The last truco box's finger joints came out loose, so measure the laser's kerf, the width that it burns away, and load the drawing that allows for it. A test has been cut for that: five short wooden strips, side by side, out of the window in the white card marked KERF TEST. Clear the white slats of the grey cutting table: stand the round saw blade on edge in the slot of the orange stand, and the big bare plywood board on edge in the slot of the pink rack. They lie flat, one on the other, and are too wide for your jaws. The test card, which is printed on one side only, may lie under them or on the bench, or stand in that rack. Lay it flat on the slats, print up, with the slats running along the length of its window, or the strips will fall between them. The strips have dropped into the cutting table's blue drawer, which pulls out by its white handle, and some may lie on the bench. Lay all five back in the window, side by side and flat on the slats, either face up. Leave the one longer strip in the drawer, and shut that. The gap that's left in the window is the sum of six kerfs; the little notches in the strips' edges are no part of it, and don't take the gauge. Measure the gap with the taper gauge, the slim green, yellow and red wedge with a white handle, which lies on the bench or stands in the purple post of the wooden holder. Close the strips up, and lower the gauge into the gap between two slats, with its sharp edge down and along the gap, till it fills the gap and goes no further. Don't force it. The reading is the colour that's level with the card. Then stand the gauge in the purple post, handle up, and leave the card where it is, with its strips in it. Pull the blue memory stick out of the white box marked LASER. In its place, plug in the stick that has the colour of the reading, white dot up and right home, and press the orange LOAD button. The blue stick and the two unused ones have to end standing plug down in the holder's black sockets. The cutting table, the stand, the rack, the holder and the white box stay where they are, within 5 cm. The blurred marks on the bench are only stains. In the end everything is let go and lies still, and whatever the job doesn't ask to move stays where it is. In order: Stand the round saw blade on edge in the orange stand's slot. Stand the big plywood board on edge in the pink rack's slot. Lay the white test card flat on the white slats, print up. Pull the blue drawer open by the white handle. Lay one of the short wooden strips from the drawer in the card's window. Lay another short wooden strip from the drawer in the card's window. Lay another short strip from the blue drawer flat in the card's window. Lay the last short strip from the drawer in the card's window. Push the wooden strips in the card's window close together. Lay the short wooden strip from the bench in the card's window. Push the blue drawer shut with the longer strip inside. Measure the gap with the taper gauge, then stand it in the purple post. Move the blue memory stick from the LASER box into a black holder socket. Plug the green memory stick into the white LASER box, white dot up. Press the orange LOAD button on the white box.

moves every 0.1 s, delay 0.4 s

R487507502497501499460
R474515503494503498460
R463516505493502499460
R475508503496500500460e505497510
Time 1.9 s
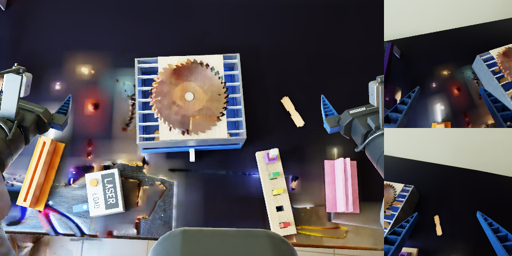C575 R581723330479558579597499526101e589713219 L424727331523560577596500472101e421717224

R476508504496500499460e509495511
R475515503493502497460
R464517504492502498475
R476508504496501500492
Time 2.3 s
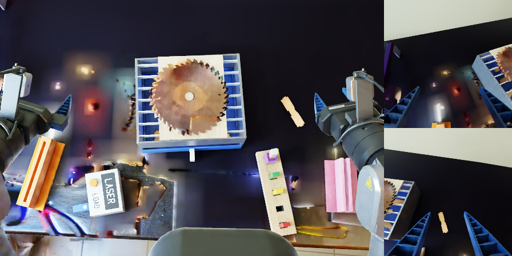C575 R573729332484564575598500521049e585715223 L424727331523560577596500472101e421717224

R476509504496500500500e502496515
R473515504494502499500e501494521
R466517504492501497500
R478509503495501499500
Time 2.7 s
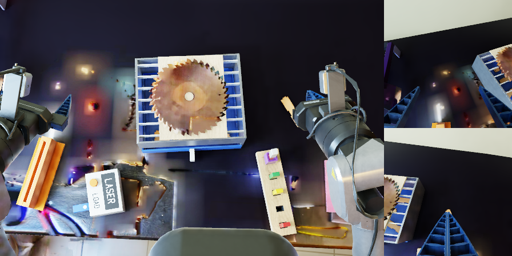C575 R563734333488570570598499518000e584714229 L424727331523560577596500472101e421717224

R477508504496501500500e499494519
R474514504494503499500e497492524
R468516504493501497500
R479509503496500498500
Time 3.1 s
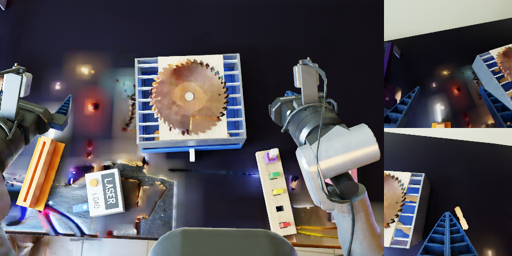C575 R553740335491576564599500515000e582713237 L424727331523560577596500472101e421717224

R478509503495501500500e495492521
R477512503494503499500e501485528
R476511504495501498500
R481509504496501498500
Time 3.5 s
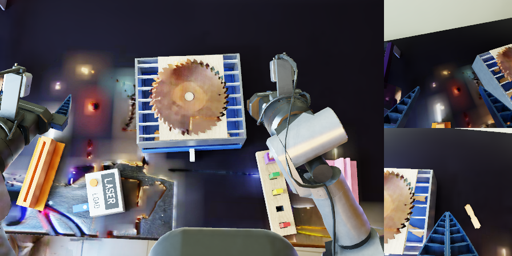C575 R544745336493581558599500512000e579711246 L424727331523560577596500472101e421717224

R487506502497501499500e500488517
R491505502498500499500
R494507503
R492508501498500500500
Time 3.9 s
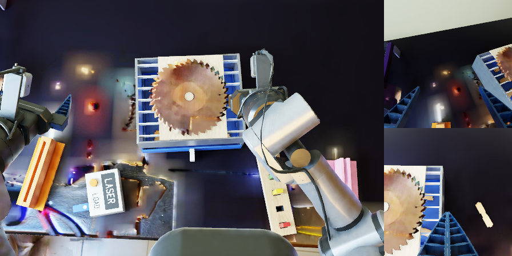C575 R535749337496585552600500508000e577708254 L424727331523560577596500472101e421717224

R493506500e504489511
R494504501e507487512
R499503503500500498500
R497504501
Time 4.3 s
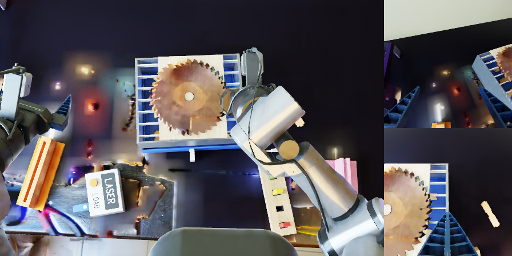C575 R531752338497587549600500507000e576705258 L424727331523560577596500472101e421717224

R495505500499500500500
R495504500
R497501500e501495506
Re502494505
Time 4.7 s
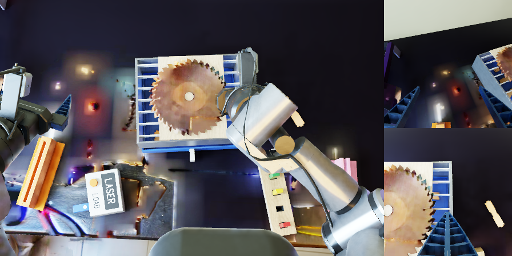C575 R529754338497588548600500507000e577702261 L424727331523560577596500472101e421717224

R502499501
hold
hold
hold
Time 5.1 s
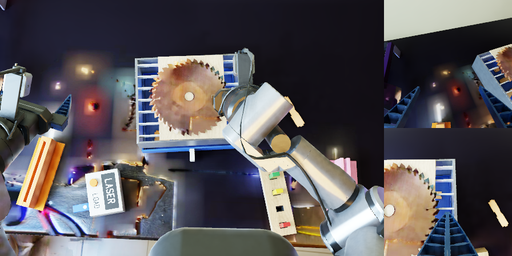C575 R528756338497588547600500506000e576702262 L424727331523560577596500472101e421717224

hold
R500505501
R500509501
R501512500
R499512499
R497510499
R495509498
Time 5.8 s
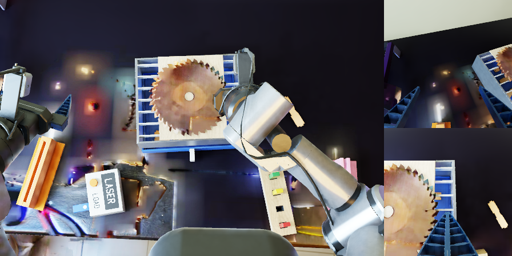C575 R528756339497588548600500507000e577701262 L424727331523560577596500472101e421717224

R490506498
R486503497
R480500498
R475500497
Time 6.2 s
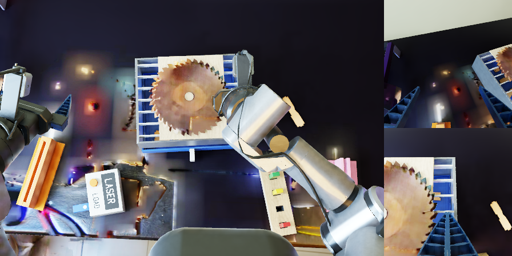C575 R527760339497588548600500507000e576702262 L424727331523560577596500472101e421717224

R483500498
R484501497
R484502497
R480502496
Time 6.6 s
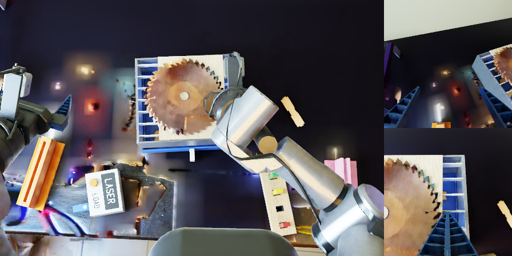C575 R522761339498588548600499506000e572703263 L424727331523560577596500472101e421717224

R488502497
R490501497e495496505
R490501497e495496506
R490501498
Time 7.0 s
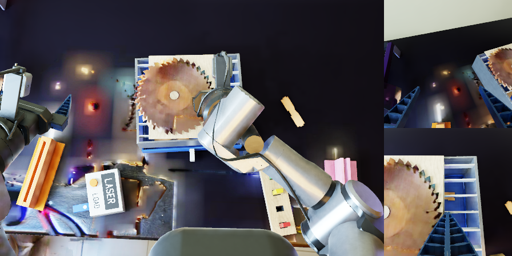C575 R516760339498588548600499506000e567703264 L424727331523560577596500472101e421717224

R491501498
R490501497
R491502497
R491502497
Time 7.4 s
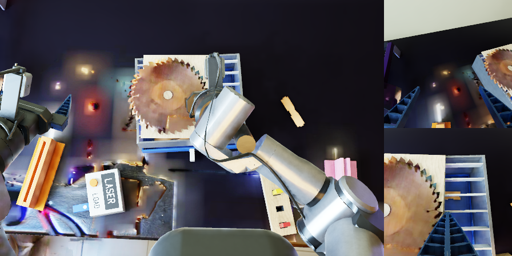C575 R513761338498588548600499506000e565702266 L424727331523560577596500472101e421717224

R493502497
R495501497
R497501498
R497501498
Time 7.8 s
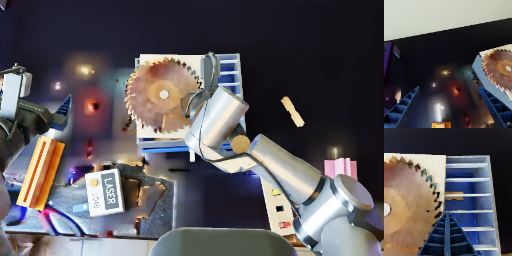C575 R510760338498588548600499506000e563701266 L424727331523560577596500472101e421717224

R497501498
R497501498
R498501498
R498501498
R498501498
R496501498 L506506499497500492460
R493502498 L511512498494500484460
R494501498 L512515498493499481460e488495498
R496499498 L512515498493499481460e484493495
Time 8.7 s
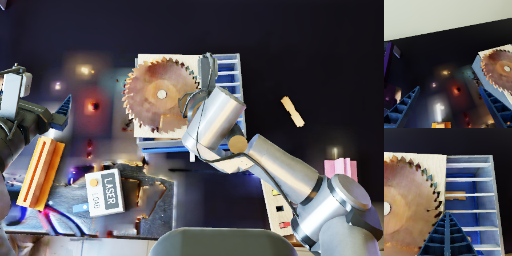C575 R509761338497588548600500506000e562701266 L424727331523560577596500472101e421717224

R501488499 L511518496493500483472
R505478499 L512517497493500482488
R521481503 L512514499494500483500e491496500
R534491503 L511511499494500485500e487494498
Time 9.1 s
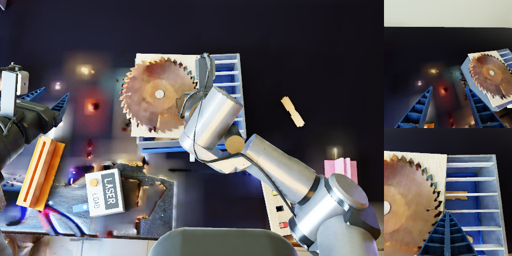C575 R508761338497588548600500506000e562701267 L429732331535559573594477473048e420716225

R535499501 L507512497495500489500
R534501500 L508511498495500488500
R536500500 L509511499495500486500
R535500501 L508509499496500488500e494497501
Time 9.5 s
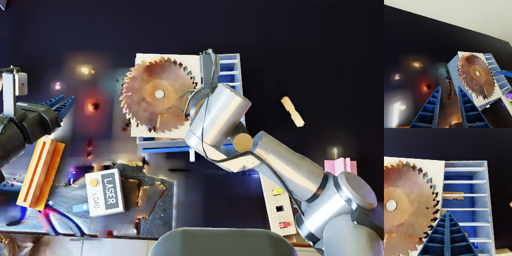C575 R512754337496588548600500508000e566700267 L434737330550555567585452476029e417715225

R519501501 L510511499495499486500e493496501
R507501500 L511515497493500483500
L513517497492500481500
L514514499493500481500
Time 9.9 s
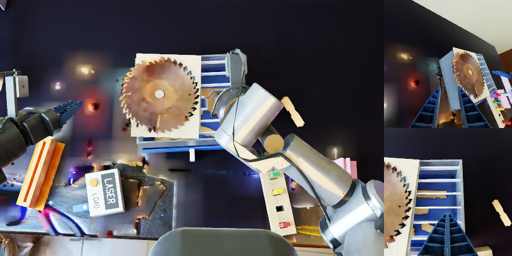C575 R525754337497588547600500507000e576700264 L437742329559550563575436480029e416715226

R502500500 L513514499493499481500
L513513499493499481500e500498513
L514513499493500481500e498496515
L512516498493500482500
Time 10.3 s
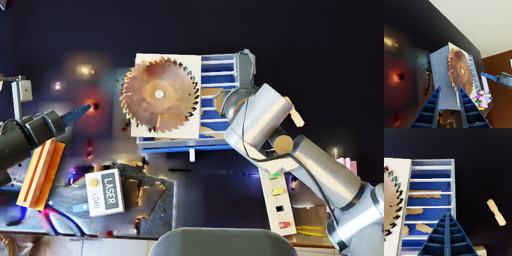C575 R528754337497588547600500507000e578700263 L442748328570540559557419487029e415714228

L508509499496500489500
L508507500496500490500
L508506500497500488500
L508508500496500488500
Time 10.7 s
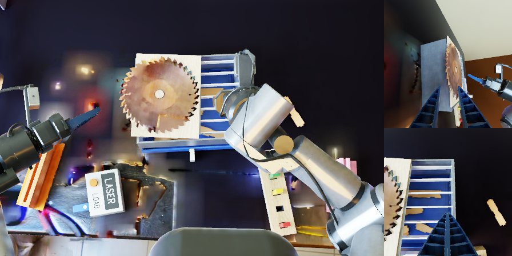C575 R528754337497588547600500507000e578700263 L447753327579525556533406497029e417714234

L505503501497500493500e497494513
L504500503499500497500e496496506
L505503502499500499500
L506503502499500498500
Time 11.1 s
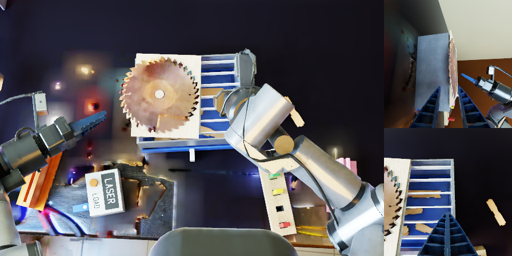C575 R528754337497588547600500507000e579700263 L450757326582516555517402502029e418712241

L506501503499500497500
L507501502
L507501503499500498500
L505501502
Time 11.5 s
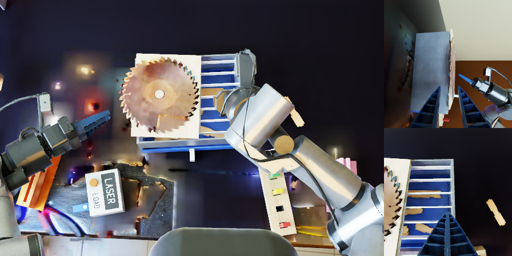C575 R528754337497588547600500507000e579700263 L452758327583513555512401505029e418711245

L503500501
Le498497504
Le497497504
L499502499e498497504
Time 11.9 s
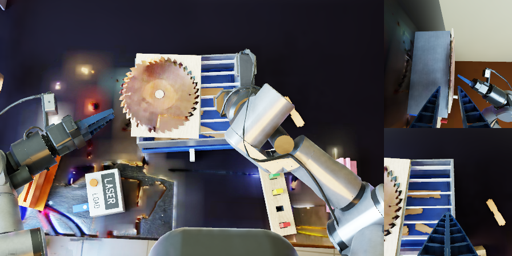C575 R528754337497588547600500507000e579700263 L454759328583511555509401506029e419710247

Le500498505
hold
hold
hold
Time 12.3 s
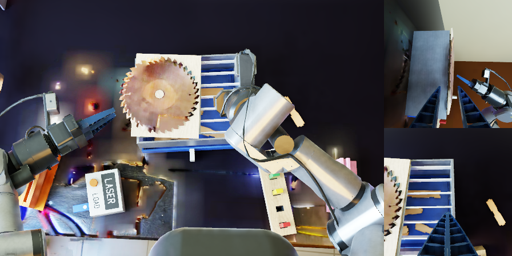C575 R528754337497588547600500507000e579700263 L455759328583510555509401506029e419710247

hold
hold
hold
L506499503
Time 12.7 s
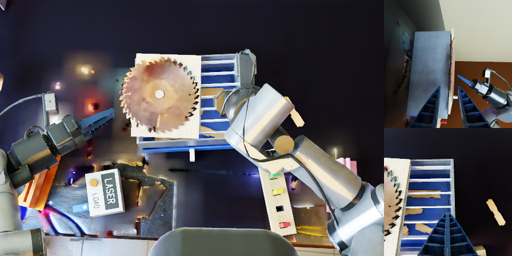C575 R528754337497588547600500507000e579700263 L455759328583511555509401506029e419710248

L510499506
L512500507
L513501507
L509499505
L507499505
L507500506e501497507
L508501506
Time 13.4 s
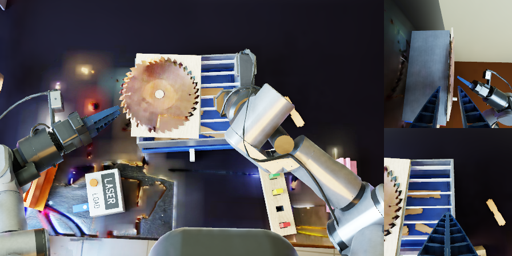C575 R528754337497588547600500507000e579700263 L458759330583511555509401506029e420711248

L504502502
L502500503
L503500503
L505500503
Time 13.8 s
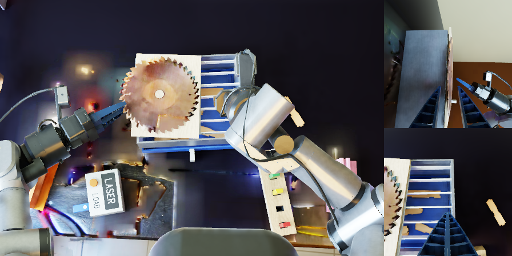C575 R528754337497588547600500507000e579700263 L462758332583510555508401506029e422711249

L506500504
L506501504e501497506
L503501502e500497506
L500502500500500500471
